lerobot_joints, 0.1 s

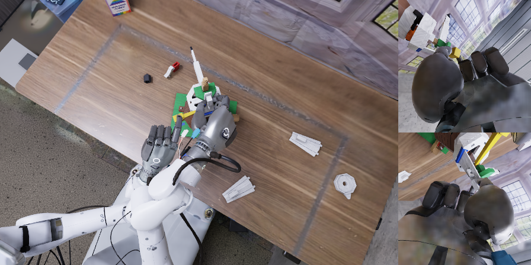R joints -57 5 -37 -133 -83 -62 32, 550 -40 286, 55 53 -65, -69 72 0, 12, tips -32 -156 234, -32 -174 235, -13 -152 139, 9 -147 136, 26 -157 126. L joints 62 5 48 -83 106 63 48, 472 16 248, 98 19 -1, 1 0 100, 15, tips -33 146 235, -33 170 235, -12 143 142, 9 141 144, 23 151 131. Camera 318 -134 956, 20 11 -97, 48 -88 0
{"right_j1.pos": -57.2, "right_j2.pos": 4.8, "right_j3.pos": -36.5, "right_j4.pos": -133.0, "right_j5.pos": -83.1, "right_j6.pos": -62.1, "right_j7.pos": 31.8, "right_grip.pos": 12, "right_thumb_x.pos": -32.1, "right_thumb_y.pos": -155.8, "right_thumb_z.pos": 233.5, "right_index_x.pos": -31.6, "right_index_y.pos": -174.4, "right_index_z.pos": 235.0, "right_middle_x.pos": -13.5, "right_middle_y.pos": -151.8, "right_middle_z.pos": 139.1, "right_ring_x.pos": 8.7, "right_ring_y.pos": -147.2, "right_ring_z.pos": 136.1, "right_little_x.pos": 26.3, "right_little_y.pos": -157.0, "right_little_z.pos": 125.7, "left_j1.pos": 62.4, "left_j2.pos": 5.2, "left_j3.pos": 48.5, "left_j4.pos": -83.1, "left_j5.pos": 106.0, "left_j6.pos": 63.5, "left_j7.pos": 48.4, "left_grip.pos": 16, "left_thumb_x.pos": -33.0, "left_thumb_y.pos": 146.4, "left_thumb_z.pos": 234.8, "left_index_x.pos": -33.1, "left_index_y.pos": 169.8, "left_index_z.pos": 234.8, "left_middle_x.pos": -11.8, "left_middle_y.pos": 143.5, "left_middle_z.pos": 142.3, "left_ring_x.pos": 9.2, "left_ring_y.pos": 141.4, "left_ring_z.pos": 143.8, "left_little_x.pos": 23.3, "left_little_y.pos": 151.0, "left_little_z.pos": 131.4}

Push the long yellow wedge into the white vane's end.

{"right_j1.pos": -57.2, "right_j2.pos": 4.9, "right_j3.pos": -36.5, "right_j4.pos": -132.9, "right_j5.pos": -83.1, "right_j6.pos": -62.0, "right_j7.pos": 31.8, "right_grip.pos": 0, "right_thumb_x.pos": -32.1, "right_thumb_y.pos": -155.8, "right_thumb_z.pos": 233.5, "right_index_x.pos": -31.6, "right_index_y.pos": -174.4, "right_index_z.pos": 235.0, "right_middle_x.pos": -13.5, "right_middle_y.pos": -151.8, "right_middle_z.pos": 139.1, "right_ring_x.pos": 8.7, "right_ring_y.pos": -147.2, "right_ring_z.pos": 136.1, "right_little_x.pos": 26.3, "right_little_y.pos": -157.0, "right_little_z.pos": 125.7, "left_j1.pos": 61.9, "left_j2.pos": 5.3, "left_j3.pos": 48.4, "left_j4.pos": -82.8, "left_j5.pos": 105.7, "left_j6.pos": 63.1, "left_j7.pos": 48.9, "left_grip.pos": 0, "left_thumb_x.pos": -33.0, "left_thumb_y.pos": 146.4, "left_thumb_z.pos": 234.8, "left_index_x.pos": -33.0, "left_index_y.pos": 169.7, "left_index_z.pos": 234.8, "left_middle_x.pos": -11.9, "left_middle_y.pos": 143.5, "left_middle_z.pos": 142.3, "left_ring_x.pos": 9.2, "left_ring_y.pos": 141.4, "left_ring_z.pos": 143.8, "left_little_x.pos": 23.3, "left_little_y.pos": 151.0, "left_little_z.pos": 131.4}
